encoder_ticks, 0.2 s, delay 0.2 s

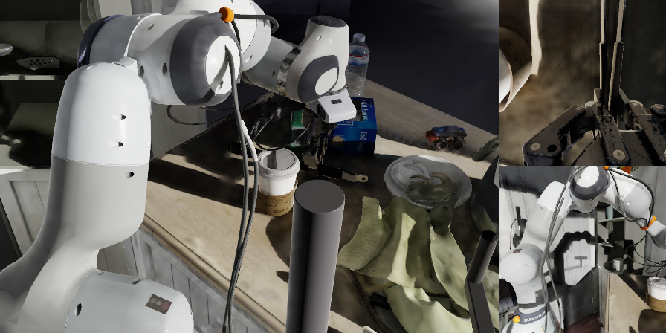R joints -18 31 -20 -100 13 128 75, 535 -379 28, -2 1 -100, 89 -45 -3, 21. Camera -445 -163 836, 78 -6 -63, -7 -100 0
1847,2402,1820,909,2200,3504,2896,21

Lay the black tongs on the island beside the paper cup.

1846,2408,1814,887,2217,3544,2928,0
